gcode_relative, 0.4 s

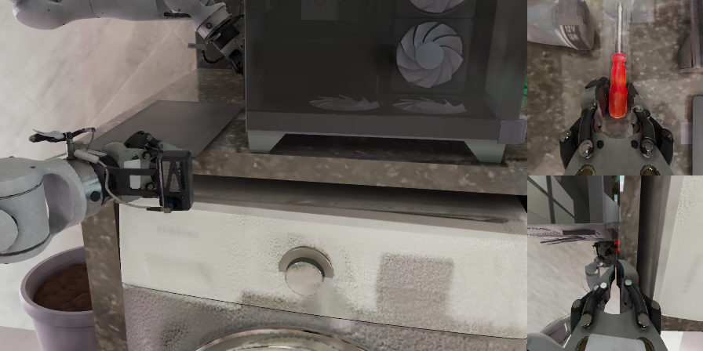R 328 -80 8, 80 60 1, 1 0 -100, 2. L 535 303 18, 61 -27 -75, -41 -91 0, 31. Camera 293 -827 260, 19 91 -36, 98 -21 0

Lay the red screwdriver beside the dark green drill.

T1 G91 G1 X0.9 Y3.7 Z-4.2 A0.0 B0.0 C0.0 S0.0
T2 G91 G1 X1.1 Y0.1 Z0.0 A0.1 B0.0 C0.1 S14.5
